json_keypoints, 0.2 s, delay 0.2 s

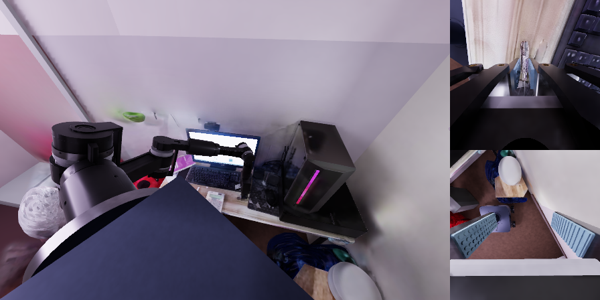R 352 -492 500, 1 -2 -100, 0 -100 2, 84. L 527 286 28, 0 0 -100, 72 69 0, 13. Base. Head 43 43. Camera 94 42 867, 55 50 -67, 68 -74 0
{"right": {"points": [351.2, -489.6, 620.1, 351.9, -440.0, 499.0, 352.3, -544.4, 501.2]}, "left": {"points": [527.5, 285.7, 147.9, 539.2, 297.1, 27.9, 515.4, 274.2, 28.0]}, "base": [0.0, 0.0, 0.000], "head": [0.752, 0.748]}

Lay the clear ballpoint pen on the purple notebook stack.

{"right": {"points": [351.0, -489.9, 620.2, 351.9, -440.3, 499.1, 352.4, -544.6, 501.3]}, "left": {"points": [509.2, 319.7, 204.2, 520.5, 331.1, 84.2, 498.3, 309.5, 84.1]}, "base": [0.0, 0.0, -0.001], "head": [0.750, 0.749]}
